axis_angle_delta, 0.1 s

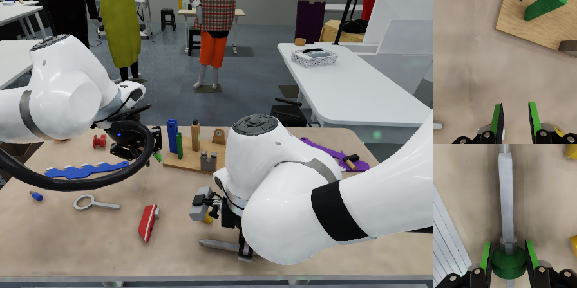R 226 -82 21, -1 -3 -100, 98 -21 0, 40. L 421 160 127, 22 -32 -92, 12 -93 35, 32. Camera -75 5 557, 79 -3 -61, -2 -100 2

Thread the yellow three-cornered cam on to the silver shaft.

right gripper: 0.0
left position: -1.3 -1.8 -0.4; rotation: -0.29 0.67 0.68 9.6; gripper: 3.2
